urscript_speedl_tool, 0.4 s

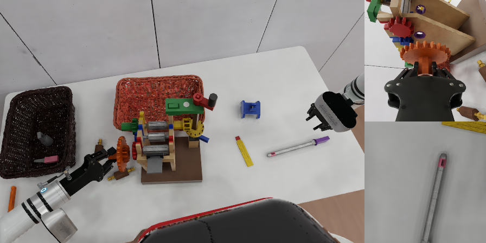R 402 676 339, -6 99 8, -50 -10 86, 28. L -188 636 217, 69 22 69, 2 95 -32, 25. Camera 792, 0 89 45, 100 0 0

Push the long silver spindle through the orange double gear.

speedl(in_tool([-0.065, -0.069, 0.057, 0.13, -0.08, 0.31]), a=5) # right
rq_move(136) # right
speedl(in_tool([0.000, 0.000, 0.000, 0.00, 0.00, 0.00]), a=5) # left
rq_move(255) # left
